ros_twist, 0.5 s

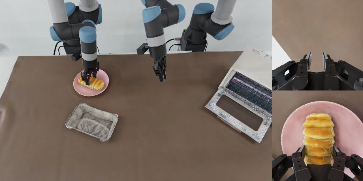R 385 -258 42, 20 -10 -97, -86 45 -23, 56. L 499 113 203, 47 22 -86, -84 40 -36, 26. Camera 1055 -31 905, -57 2 -82, 3 100 1

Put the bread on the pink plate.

right_twist: {linear: {x: 0.000, y: -0.001, z: 0.001}, angular: {x: 0.00, y: 0.00, z: 0.00}}
right_gripper: {position: 0.074}
left_twist: {linear: {x: 0.000, y: 0.000, z: 0.001}, angular: {x: 0.00, y: 0.00, z: 0.00}}
left_gripper: {position: 0.026}
